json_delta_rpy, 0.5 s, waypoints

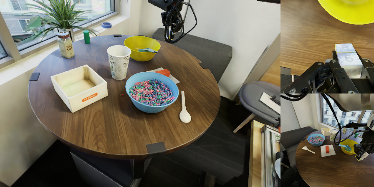R 668 -218 104, -5 -10 -99, 89 -46 0, 30. Camera 421 514 392, 33 -66 -67, -85 -52 10

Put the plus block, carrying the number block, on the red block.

{"arm": {"position": {"x": -68.6, "y": 193.1, "z": 34.9}, "rotation": {"roll": -0.4, "pitch": 0.6, "yaw": -1.2}, "grip": 0.00}}
